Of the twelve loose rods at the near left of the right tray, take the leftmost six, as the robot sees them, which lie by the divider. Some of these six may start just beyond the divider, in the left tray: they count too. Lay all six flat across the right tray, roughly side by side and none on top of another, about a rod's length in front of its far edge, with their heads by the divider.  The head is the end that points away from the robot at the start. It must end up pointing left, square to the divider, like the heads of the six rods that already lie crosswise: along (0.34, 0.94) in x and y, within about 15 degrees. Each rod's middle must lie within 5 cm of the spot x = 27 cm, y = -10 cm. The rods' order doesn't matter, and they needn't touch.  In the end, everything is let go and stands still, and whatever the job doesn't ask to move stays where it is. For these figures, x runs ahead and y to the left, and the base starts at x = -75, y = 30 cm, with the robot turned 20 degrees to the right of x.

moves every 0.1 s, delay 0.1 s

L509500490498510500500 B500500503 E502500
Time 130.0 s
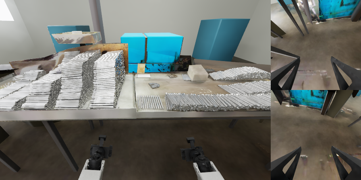C532 R591692362511563577598483500089e579658212 L441687366490560579599515501090e448658213 E500531

R503501498 L516499480497520500500
R503501499 L522499464494534502500
R502501499 L521502452492543505500
R502501499 L531502444490553507500e385459493
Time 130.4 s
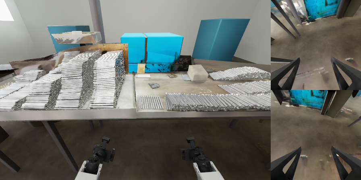C532 R591692362511563577598483500089e579658212 L450687358515564575595513471090e434655210 E500531

R502501499 L542501434489564508500e377447507
R501501499 L543503431488568510500e381442519
L533505433488563511500e393443522
L532507425487569514500e397438535
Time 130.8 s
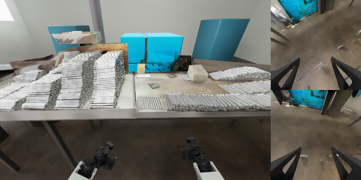C532 R591692362511563577598483500089e579658212 L461688349540568562577512437090e414648210 E500531

L522505435489559514500e414445533
L519507431489563517500e422444542
L509507442491552516500e439453536
L507507444492553517500e451458541
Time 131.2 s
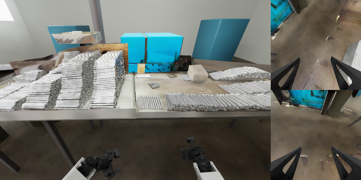C532 R591692362511563577598483500089e579658212 L471689334557576532536512407090e397638218 E500531

L500504461495541514500e466468533
L501501468499540514500e478476534
L499497487502524509500
L505498486503527509500
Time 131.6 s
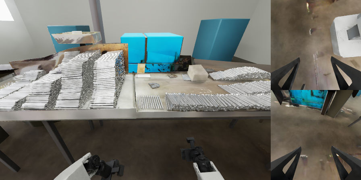C532 R591692362511563577598483500089e579658212 L473691318550586499483508402090e388629229 E500531

L510503472504538513500
L515506463505546516500
L513501471510544513500
L510501475512544512500
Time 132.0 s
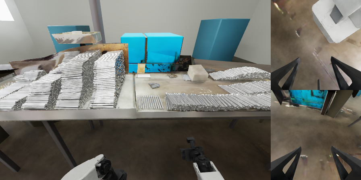C532 R591692362511563577598483500089e579658212 L478696304526595481430505428090e387627237 E500531

L507505470513543511500
L506508468514543509500
L504506473513535506500
L502505479511526504500
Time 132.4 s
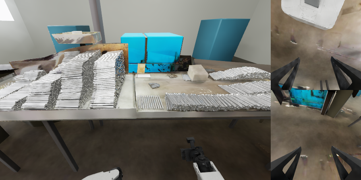C532 R591692362511563577598483500089e579658212 L481699290504600491402502481090e388626240 E500531

L497503488508517502500
L495503492506512502500
L496501496503506501500
L498500499
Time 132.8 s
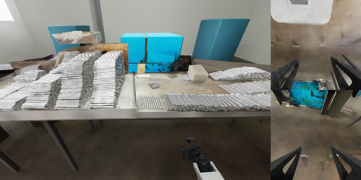C532 R591692362511563577598483500089e579658212 L480700288500600501400500499090e386625238 E500531

hold
hold
hold
E500674
E500674
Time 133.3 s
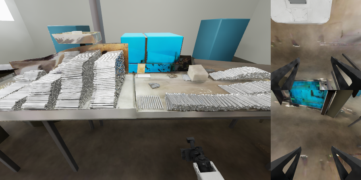C540 R591690361511563577598483500089e579656211 L480698287500600501400500499090e386623237 E500540

E500630
E500556
E500510
hold
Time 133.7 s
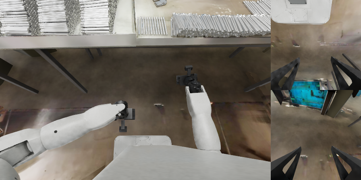C566 R590683360511563577598483501089e580648210 L480691285500600500400500499090e386615234 E500566

hold
R500493500e500493500 L499493500e500493500
R500486500e500486500 L500486500e500486500
R500481500e500480500 L500480500e500480500
R500478500e500478500 L500477500e500477500
R500477500e500477500 L499477501e500477500
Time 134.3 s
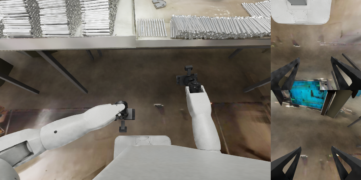C566 R590683360511563577598483501089e580649210 L480691284500600500400500499090e386616234 E500566

R500477500e500477500 L499476501e500477501
R500477500e500477500 L499477500e500477501
R500477500e500477500 L500477501e500477501
R500477500e500477500 L500477501e501477501
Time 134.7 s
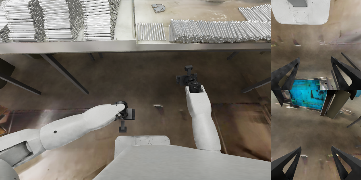C566 R590683360511563577598483501089e580649210 L480691284500600500400500499090e386616234 E500566

R500477500e500477500 L500477501e501477501
R500477500e500477500 L500477501e501477501
R500477500e500477500 L500476502e501477501
R500477500e500477500 L500476502e501477501
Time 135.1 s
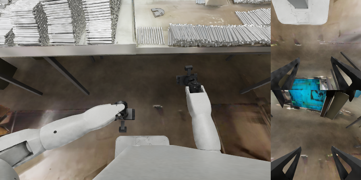C566 R590683360511563577598483501089e580649210 L480691284500600500400500499090e385616234 E500566

R500477500e500477500 L500477501e501478501
R500477500e500477500 L500477501e501478501
R500477500e500477500 L500477501e501478501
R500477500e500477500 L500477501e501477501
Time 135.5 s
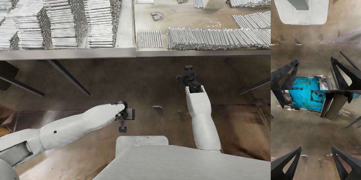C566 R590683360511563577598483501089e580649210 L480691284500600500400500499090e385616234 E500566

R500477500e500477500 L500477501e501477501
R500477500e500477500 L500477501e501477501
R500477500e500477500 L500477502e501477501
R500477500e500477500 L500477502e501478501
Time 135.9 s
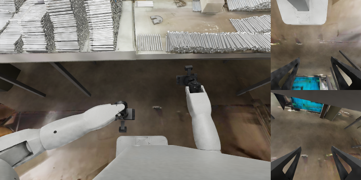C566 R590683360511563577598483501089e580649210 L480691284500600500400500499090e385616234 E500566

R500477500e500477500 L501476501e501478500
R500478500e500477500 L501477500e501478500
R500477500e500477500 L500477500e500477501
R500477500e500477500 L500477501e500477501
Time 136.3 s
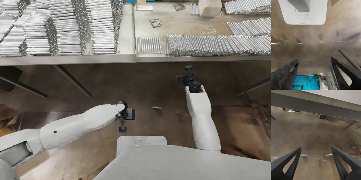C566 R590683360511563577598483501089e580649210 L480691284500600500400500499090e385616234 E500566

R500478500e500477500 L500477501e501477501
R500477500e500477500 L500477501e501478500
R500477500e500477500 L500476501e501478500
R500477500e500477500 L501477500e501478500
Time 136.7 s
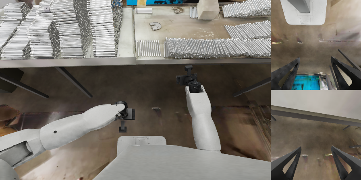C566 R590683360511563577598483501089e580649210 L480691284500600500400500499090e385616234 E500566

R500477500e500477500 L500477500e501477501
R500478500e500477500 L500477500e500477501
R500477500e500477500 L500477501e501477501
R500477500e500477500 L500477501e501478500
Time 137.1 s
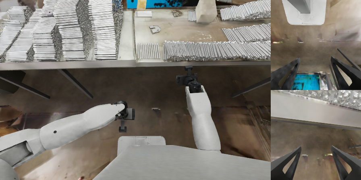C566 R590683360511563577598483501089e580649210 L480691284500600500400500499090e385616234 E500566

R500477500e500477500 L500477501e501478500
R500477500e500477500 L500477500e501478501
R500477500e500477500 L500477500e500477501
R500477500e500477500 L500477500e501477501
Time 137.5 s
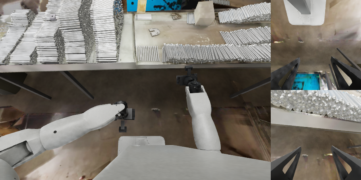C566 R590683360511563577598483501089e580649210 L480691284500600500400500499090e385616234 E500566

R500477500e500477500 L500477501e501477501
R500477500e500477500 L500477501e501478500
R500477500e500477500 L500477501e501478500
R500477500e500477500 L500477500e501478500
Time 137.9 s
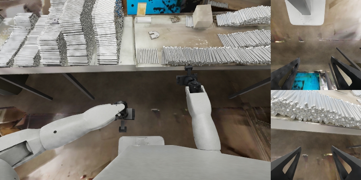C566 R590683360511563577598483501089e580649210 L480691284500600500400500499090e385616234 E500566

R500477500e500477500 L500477500e501477501
R500477500e500477500 L500477500e501477501
R500477500e500477500 L500477500e501478501
R500477500e500477500 L500477501e501478501
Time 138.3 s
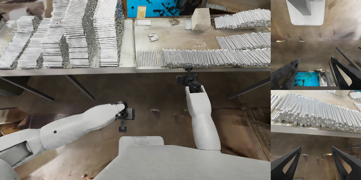C566 R590683360511563577598483501089e580649210 L480691284500600500400500499090e385616234 E500566

R500477500e500477500 L500477501e501478501
R500477500e500477500 L500477500e501477501
R500477500e500477500 L501477500e501477501
R500477500e500477500 L500477501e501477501
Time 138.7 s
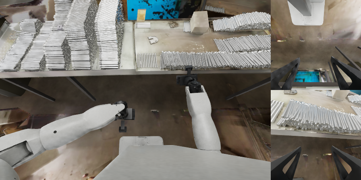C566 R590683360511563577598483501089e580649210 L480691284500600500400500499090e385616234 E500566

R500477500e500477500 L500477500e501478500
R500477500e500477500 L500477500e501478500
R500478500e500477500 L500477500e501478500
R500477500e500477500 L500477500e501477501
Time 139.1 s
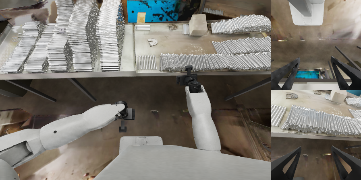C566 R590683360511563577598483501089e580649210 L480691284500600500400500499090e385616234 E500566

R500477500e500477500 L501477500e501477501
R500477500e500477500 L500477501e501478501
R500485500e500484500 L500484501e501485500
R500491500e500491500 L500492500e501492500
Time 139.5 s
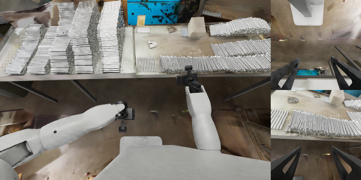C566 R590683360511563577598483501089e580650210 L480691284500600500400501499090e385617234 E500566

R500497500e500496500 L501496500e501496501
Re500498500 Le501498501
Re500498500 L501498501e501498501
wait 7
L500498500
hold
L500498500
hold
hold
hold
B505499501
B509498501
B514497500
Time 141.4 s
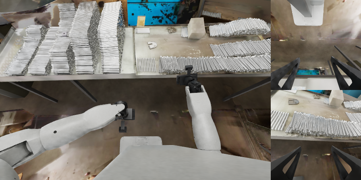C566 R590682360511563577598483501089e580649210 L480691284500600500400500499090e386616234 E500566

L500498501 B517496500
L500498501 B519495500
L500498501 B519495501
L500498500 B519495500
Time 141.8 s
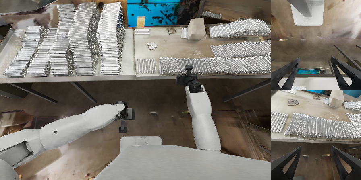C566 R590682360511563577598483501089e580649210 L480691284500600500400500499090e385616234 E500566

B519495500
B519495501
B519495501
B519495500
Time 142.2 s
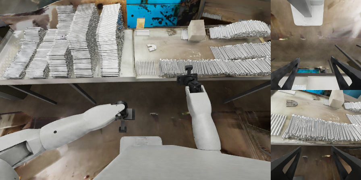C566 R590682360511563577598483501089e580649210 L480691284500600500400500499090e385616234 E500566

B519495501
B519495501
B519495501
B519495500
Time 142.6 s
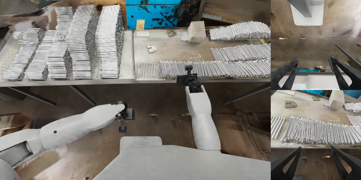C566 R590682360511563577598483501089e580649210 L480691284500600500400500499090e385616234 E500566

B519495500
B519495501
B519495501
B519495500
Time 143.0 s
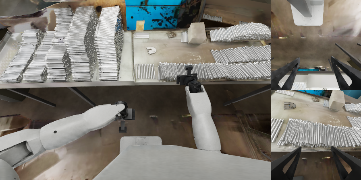C566 R590682360511563577598483501089e580649210 L480691284500600500400500499090e385616234 E500566

B519495501
B519495501
B519495501
B519495501
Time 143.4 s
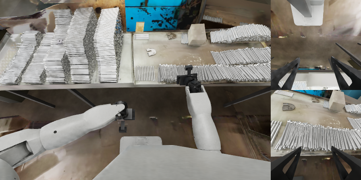C566 R590682360511563577598483501089e580649210 L480691284500600500400500499090e385616234 E500566

B519495500
B519495500
B519495501
B519495501
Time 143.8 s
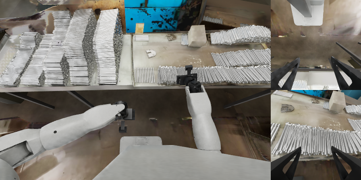C566 R590682360511563577598483501089e580649210 L480691284500600500400500499090e385616234 E500566

B519495501
B519495501
B519495500
B519495500
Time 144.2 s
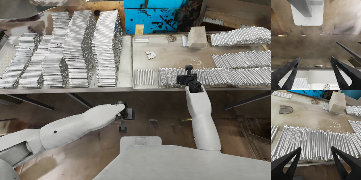C566 R590682360511563577598483501089e580649210 L480691284500600500400500499090e385616234 E500566

B519495501
B519495501
B518495500
R500498500 B518495501
